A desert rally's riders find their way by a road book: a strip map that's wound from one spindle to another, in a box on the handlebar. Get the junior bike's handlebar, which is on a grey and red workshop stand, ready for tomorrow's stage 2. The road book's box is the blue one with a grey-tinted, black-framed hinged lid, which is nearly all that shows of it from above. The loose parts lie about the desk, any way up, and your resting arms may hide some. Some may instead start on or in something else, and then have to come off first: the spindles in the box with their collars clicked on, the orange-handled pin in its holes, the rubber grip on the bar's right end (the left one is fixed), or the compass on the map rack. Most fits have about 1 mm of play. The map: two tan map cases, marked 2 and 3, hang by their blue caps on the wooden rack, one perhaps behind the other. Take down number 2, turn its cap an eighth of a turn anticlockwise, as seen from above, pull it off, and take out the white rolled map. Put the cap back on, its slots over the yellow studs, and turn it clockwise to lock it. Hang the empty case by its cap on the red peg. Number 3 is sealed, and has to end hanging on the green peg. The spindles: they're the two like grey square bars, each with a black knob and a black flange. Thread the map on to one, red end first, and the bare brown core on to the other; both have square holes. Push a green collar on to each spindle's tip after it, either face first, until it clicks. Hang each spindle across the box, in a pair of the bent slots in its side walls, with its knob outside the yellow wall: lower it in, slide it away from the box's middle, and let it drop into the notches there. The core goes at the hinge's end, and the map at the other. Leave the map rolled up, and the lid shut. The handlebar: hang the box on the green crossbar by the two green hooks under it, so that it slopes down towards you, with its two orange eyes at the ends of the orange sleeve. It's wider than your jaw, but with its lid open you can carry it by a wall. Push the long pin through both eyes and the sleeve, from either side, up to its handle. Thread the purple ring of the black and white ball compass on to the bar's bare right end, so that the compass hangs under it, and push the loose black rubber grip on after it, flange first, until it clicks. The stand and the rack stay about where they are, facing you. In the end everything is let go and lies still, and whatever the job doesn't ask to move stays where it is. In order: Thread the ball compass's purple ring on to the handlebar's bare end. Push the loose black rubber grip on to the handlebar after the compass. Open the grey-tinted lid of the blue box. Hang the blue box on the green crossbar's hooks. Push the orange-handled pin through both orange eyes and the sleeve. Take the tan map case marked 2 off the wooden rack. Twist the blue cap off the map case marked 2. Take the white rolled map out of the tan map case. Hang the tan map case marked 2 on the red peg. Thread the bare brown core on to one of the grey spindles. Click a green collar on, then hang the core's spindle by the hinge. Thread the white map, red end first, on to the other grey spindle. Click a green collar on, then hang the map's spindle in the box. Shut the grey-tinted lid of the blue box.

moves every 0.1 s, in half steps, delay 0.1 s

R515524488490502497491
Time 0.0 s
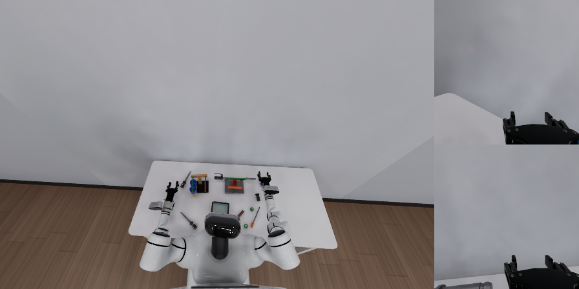C551 R585791413500508600599515499059e573741301 L419788390509497600589455491059e426742292

R532548476477504492491
R535552472477506494494
R529544475475510497500
R518542480470512497500
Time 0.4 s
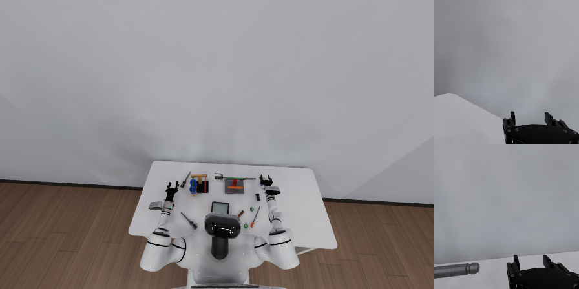C551 R590799410504522597599511494050e576743293 L419788390509497600589455491059e426742292

R508524485482508498500
R501520488482510500500
R499526488472516501500
R491520489470518503500
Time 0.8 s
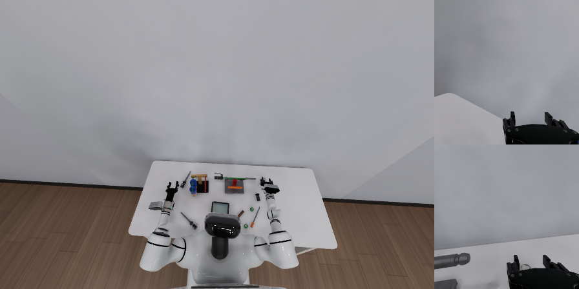C551 R593805407512539591598507484050e574745287 L419788390509497600589455491059e426742292

R485518492470518503500
R484510498482510504500
R476504503486506503500
R488512497480512502500
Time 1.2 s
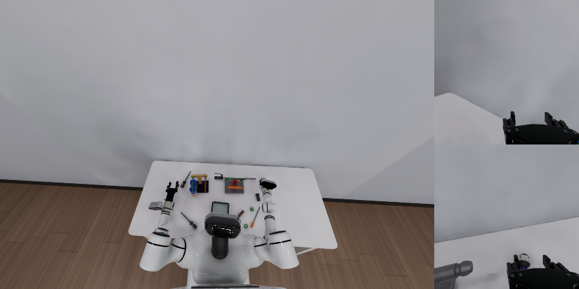C551 R592808405520554581596505473050e566747288 L419788390509497600589455491059e426742292

R482508502482512504500
R476506505482510504500e493492533
R484508500478512502500e506488538
R494504501480508498500
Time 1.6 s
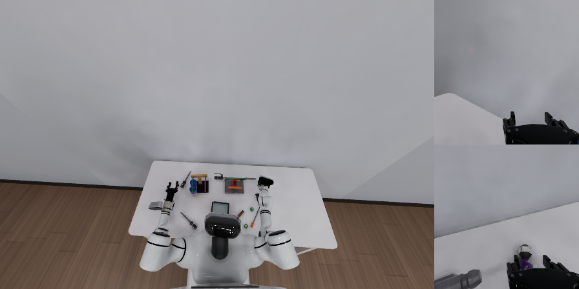C551 R589811404526566570593503462050e562746294 L419788390509497600589455491059e426742292

R496500502490504499500
hold
R504500500
hold
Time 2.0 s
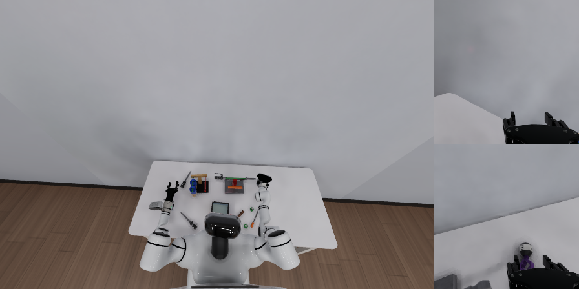C551 R588812404528571565592500460050e562744298 L419788390509497600589455491059e426742292

hold
hold
hold
R507516513
R513528525
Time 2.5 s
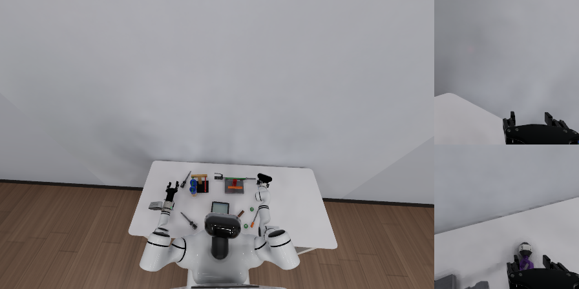C551 R588812404528571565592500460050e562744298 L419788390509497600589455491059e426742292

R513526529
R507512523502500498500
R506510519
R504512518e519482528
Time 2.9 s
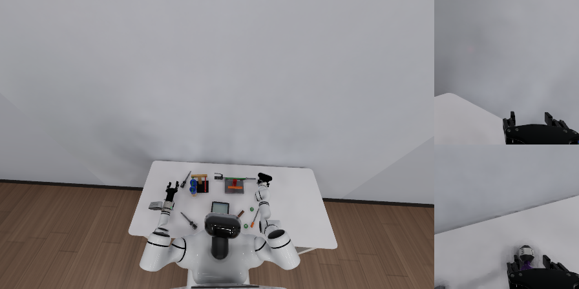C551 R591817409529571564591500459050e564741305 L419788390509497600589455491059e426742292

R506510515e521482526
R511506513
R505506512
R499506512
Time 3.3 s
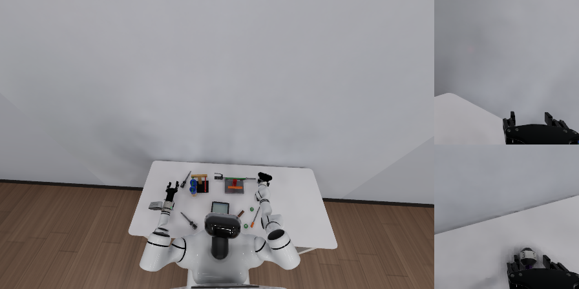C551 R592820411529571564591500458050e566738310 L419788390509497600589455491059e426742292

R501506512
R503506512
R501502508500498498460
R500498504500498498460
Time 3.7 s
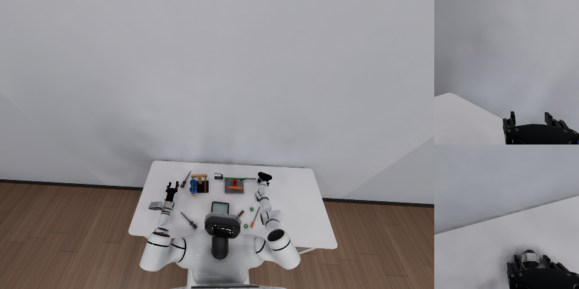C551 R593822413529571565591500459044e565735314 L419788390509497600589455491059e426742292

R498500502500500500463
R500500502500500500470
R500500500500500500470
R500500500500500500470
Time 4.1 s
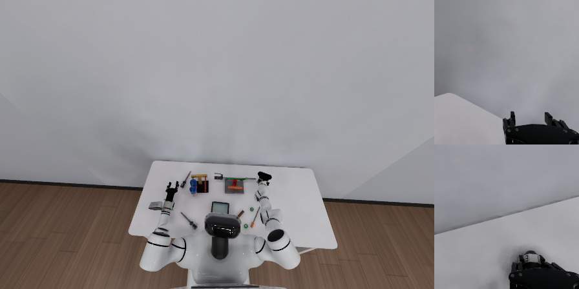C551 R593821413529571564591500459030e565735315 L419788390509497600589455491059e426742292

hold
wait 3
R498476498500502504490
R498454498499504508490
R499460492500516520490
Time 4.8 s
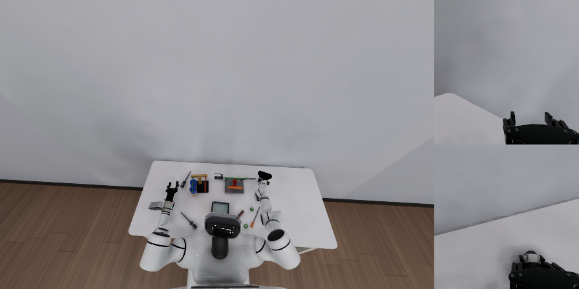C551 R592818413529571564591500459031e566736313 L419788390509497600589455491059e426742292

R501474488499520524490
R500482486497520526490
R503482488497522528490
R505484487497524528490e525490507
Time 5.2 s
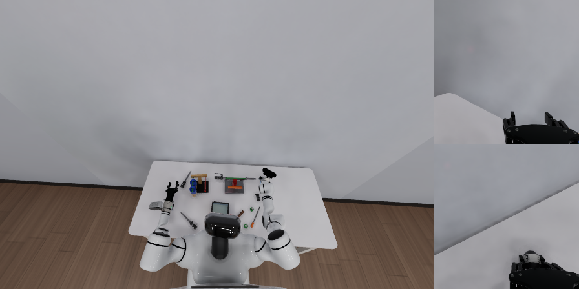C551 R592813411524576560585513449031e567737310 L419788390509497600589455491059e426742292

R503484490495524529490e527486509
R507484489495524529490
R505482491497524528490
R499482492497522528490
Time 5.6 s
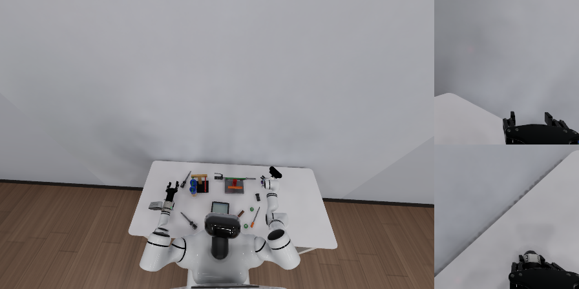C551 R592811408516583553567530432031e572735312 L419788390509497600589455491059e426742292

R501482490497522530490
R501482492497524530490
R501484490497524528490
R499484490497522528490
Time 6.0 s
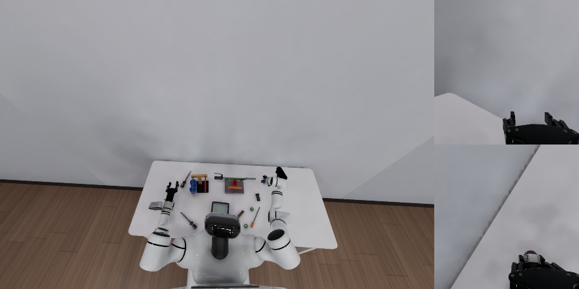C551 R591808405506587549546541421031e575733314 L419788390509497600589455491059e426742292

R499486490497522530490
R499486492495524531490
R495488490495524529490
R493486493497522528490
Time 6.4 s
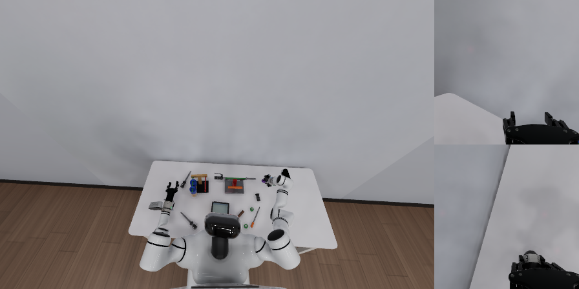C551 R591805403494588546521547414031e578730315 L419788390509497600589455491059e426742292

R493488491497522530490
R493490491495522531490
R491492491495522529490
R487490493495524531490
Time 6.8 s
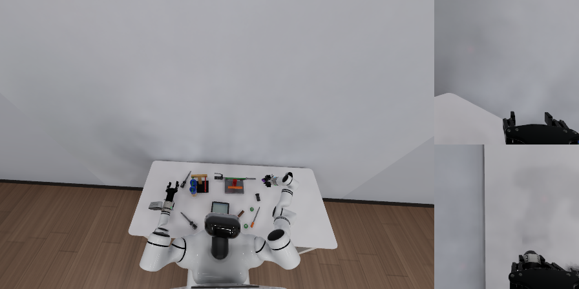C551 R588803402482587546495546411031e580728316 L419788390509497600589455491059e426742292

R485490494495522531490
R485494494495522531490
R483494496497522530490
R479494494497522530490
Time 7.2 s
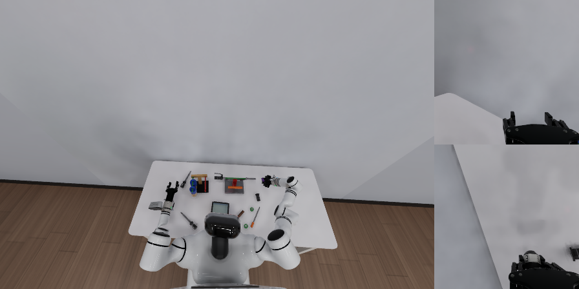C551 R585801401471583548470540413031e582727316 L419788390509497600589455491059e426742292

R479496494495522531490
R475500495495522531490
R473500495495522531490
R483502496498512518490
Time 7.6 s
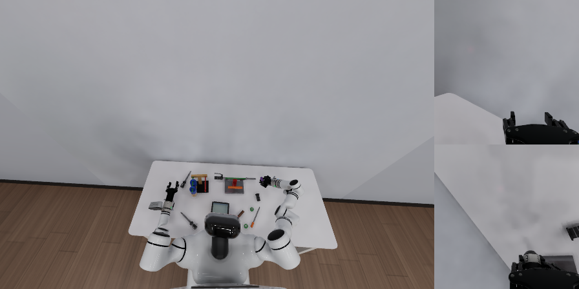C551 R580800401461576552448529419031e583727315 L419788390509497600589455491059e426742292

R483502494498510516490
R484498498496514521490
R481502496496514521490
R490502497499508510490
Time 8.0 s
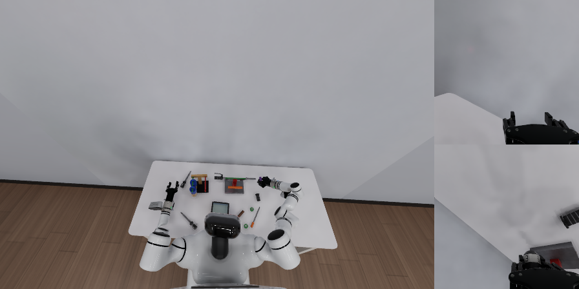C551 R577799400456572554439520424031e583728314 L419788390509497600589455491059e426742292

R492502497499508510490
R488498497498510514490
R483500496498512518490
R486500498498510514490
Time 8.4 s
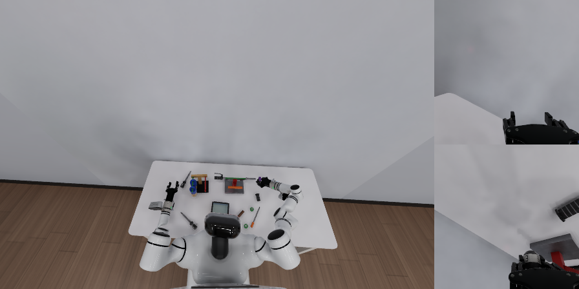C551 R575799400453568557430512429031e582730313 L419788390509497600589455491059e426742292

R494502497499504506490
hold
hold
hold
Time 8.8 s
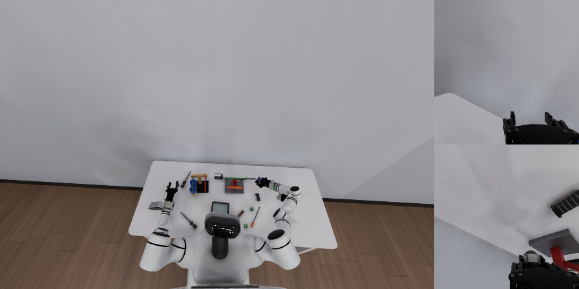C551 R574799400452566558428508431031e581731312 L419788390509497600589455491059e426742292

R486500500500502496490
R474498499499502492490
R466500498
R470502497
R476504499
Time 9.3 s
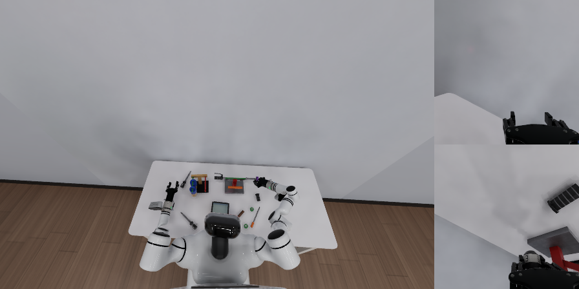C551 R570798400455567559427510432031e576735310 L419788390509497600589455491059e426742292

R476502499
R482500500
R486500500
R486500500
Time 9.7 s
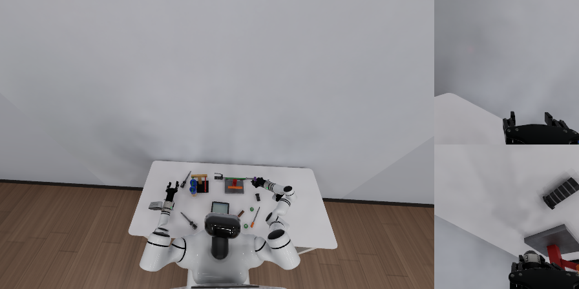C551 R566799400455567559427510432031e572737309 L419788390509497600589455491059e426742292

R482500500
R482500500
R488502499
R494500501
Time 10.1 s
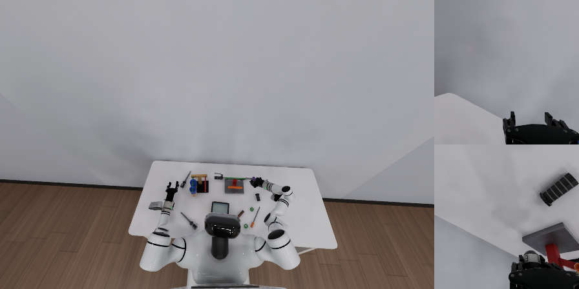C551 R563799400455567558427510432031e570738309 L419788390509497600589455491059e426742292

hold
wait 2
R498500502500498500514
R498500500500500500514
R500500500502500500511
